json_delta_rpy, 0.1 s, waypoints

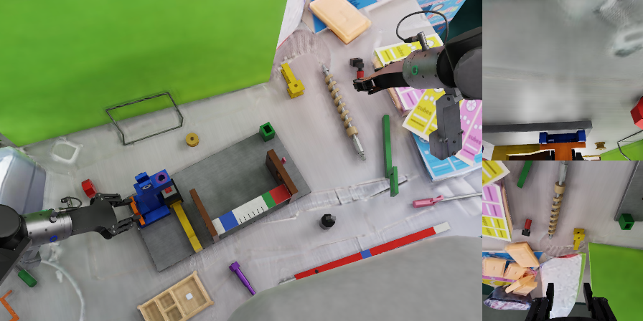R 422 -284 245, 50 8 -86, -16 99 0, 38. L 381 214 59, 11 -71 -69, 99 14 1, 32. Camera 117 64 928, 32 -11 -94, -32 -95 0

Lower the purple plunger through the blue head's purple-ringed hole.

{"right": {"position": {"x": -28.0, "y": 4.3, "z": -18.3}, "rotation": {"roll": 2.6, "pitch": 2.9, "yaw": -7.5}}, "left": {"position": {"x": -2.7, "y": 20.4, "z": 20.3}, "rotation": {"roll": 0.0, "pitch": 0.2, "yaw": 0.3}, "grip": 0.48}}
